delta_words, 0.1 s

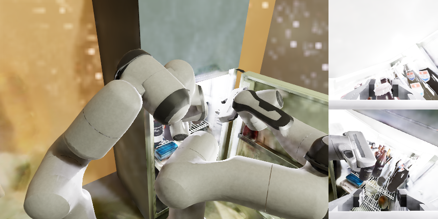R 280 490 945, -62 45 64, 52 -38 76, 57. L 54 472 1034, -6 -27 96, 92 37 16, 25. Camera 745, 0 47 88, 100 0 0

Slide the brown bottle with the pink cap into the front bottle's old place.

R right 0 tipaway 0 open 2 L left 1 down 11 near 3 tipnear 2 close 25
